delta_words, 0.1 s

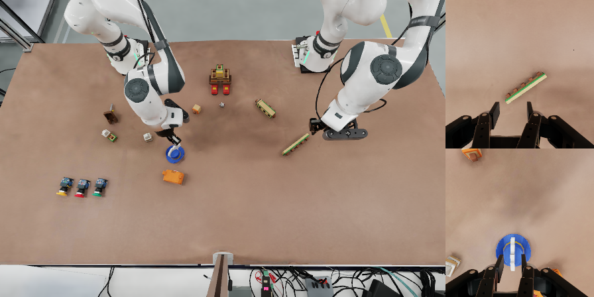R -234 811 324, 4 100 -4, 75 -5 -66, 31. L 361 725 323, -1 100 0, -100 -1 -2, 46. Camera 928, -2 94 33, 100 2 0

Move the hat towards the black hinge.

R left 4 down 1 near 3 tipaway 2 cw 1 close 1 L right 0 close 1
